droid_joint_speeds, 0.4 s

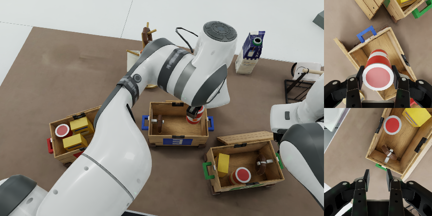R joints 16 -25 1 -131 -6 100 -113, 379 -314 248, -10 -14 -99, 74 66 -17, 34. L joints 90 -36 -119 -79 -31 97 84, 501 -49 207, -1 0 -100, -94 35 1, 53. Camera 147 0 880, 44 9 -89, 19 -98 -1

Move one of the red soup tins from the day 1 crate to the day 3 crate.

[0.00, 0.00, 0.00, 0.00, 0.00, 0.01, 0.00, 0.61, -0.04, -0.06, -0.02, -0.20, -0.06, 0.21, 0.05, 0.85]
